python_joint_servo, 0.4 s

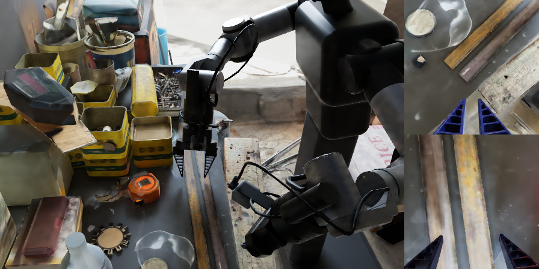R joints -87 -12 67 -57 -80 60 -116, 432 166 24, 10 47 -88, 100 -6 7, 67. L joints 5 72 33 -82 98 87 148, 338 499 129, 42 -39 -82, -66 -75 2, 16. Camera 471 980 784, -6 -80 -60, -100 8 0
right.servo_j([-1.510, -0.201, 1.173, -0.994, -1.399, 1.054, -2.023])
right.gripper.move(0.067)
left.servo_j([0.095, 1.253, 0.571, -1.423, 1.717, 1.517, 2.585])
left.gripper.move(0.016)

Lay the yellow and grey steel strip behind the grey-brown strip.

right.servo_j([-1.487, -0.253, 1.219, -1.067, -1.452, 1.003, -1.905])
right.gripper.move(0.091)
